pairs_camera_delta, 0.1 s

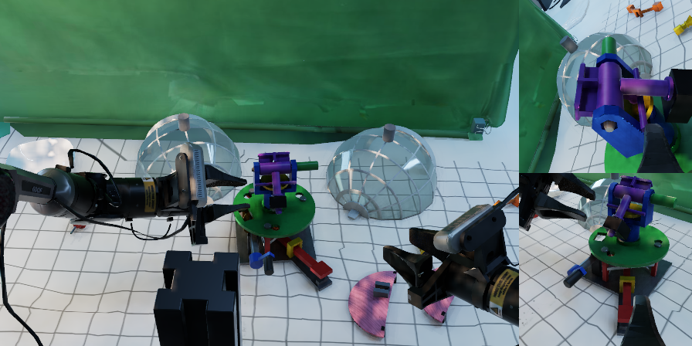R 188 94 734, -61 -28 74, 77 -40 49, 43. L -30 33 864, 90 -1 43, 11 97 -21, 28. Camera 718, 0 -77 -64

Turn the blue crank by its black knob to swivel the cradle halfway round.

R: position x=+0 y=+0 z=+0 rotation rx=+0.1 ry=+0.1 rz=+0.1 grip=-1 | L: position x=-18 y=+9 z=-9 rotation rx=-0.8 ry=-0.2 rz=+1.3 grip=-1
